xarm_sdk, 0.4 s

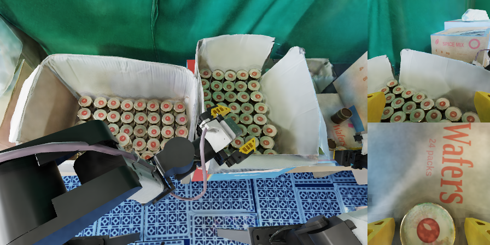R 275 -652 168, 64 7 -77, 10 -100 -1, 62. L 258 -148 461, 52 -85 5, -85 -52 -6, 84. Camera 53 5 888, 46 -5 -89, -5 -100 3
right.set_servo_cartesian([275.2, -651.7, 168.2, -179.2, -39.9, 5.2])
right.set_gripper_position(563)
left.set_servo_cartesian([257.8, -147.9, 460.8, -51.4, -85.3, 172.7])
left.set_gripper_position(763)

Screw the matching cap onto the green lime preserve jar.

right.set_servo_cartesian([273.8, -651.1, 165.7, -179.0, -39.4, 5.1])
right.set_gripper_position(513)
left.set_servo_cartesian([257.9, -147.7, 460.7, -50.7, -85.3, 172.0])
left.set_gripper_position(752)
